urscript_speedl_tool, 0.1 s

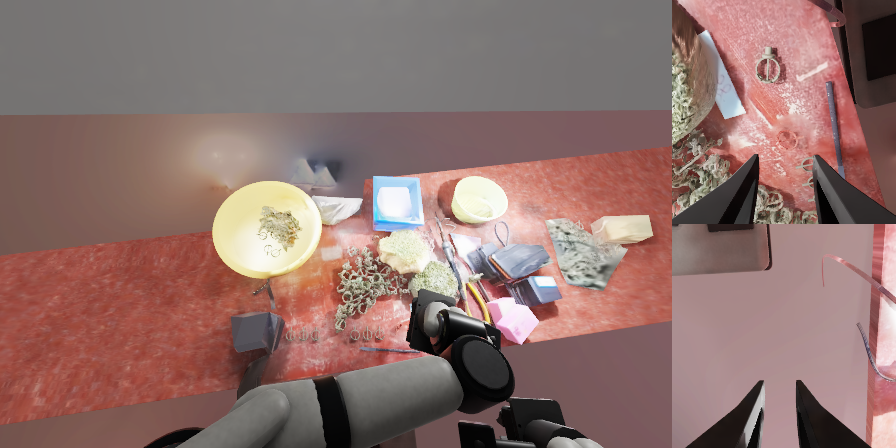R 272 517 -103, 1 100 -1, 5 1 100, 19. L 166 557 54, -1 100 1, -29 0 -96, 33. Camera 632, 0 89 46, 100 0 0

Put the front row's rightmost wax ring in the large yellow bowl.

speedl(in_tool([-0.009, -0.009, 0.008, 0.04, -0.03, 0.01]), a=5) # right
rq_move(202) # right
speedl(in_tool([0.065, -0.040, 0.050, -0.05, 0.02, 0.13]), a=5) # left
rq_move(158) # left
